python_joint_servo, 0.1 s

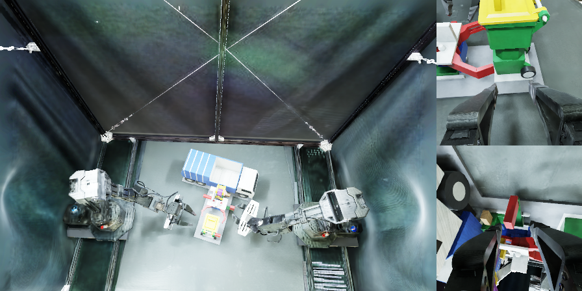R joints 10 2 42 -53 37 -108, 41 -100 70, 42 38 -82, -88 39 -26, 32. L joints 14 6 64 37 -47 -14, -3 96 71, -25 -86 -44, -96 27 1, 38. Camera -218 11 1257, 44 -2 -90, 3 -100 3
right.servo_j([0.169, 0.037, 0.740, -0.925, 0.647, -1.887])
right.gripper.move(0.032)
left.servo_j([0.242, 0.098, 1.123, 0.646, -0.826, -0.236])
left.gripper.move(0.038)

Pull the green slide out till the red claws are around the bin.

left.servo_j([0.241, 0.103, 1.118, 0.636, -0.836, -0.223])
left.gripper.move(0.039)
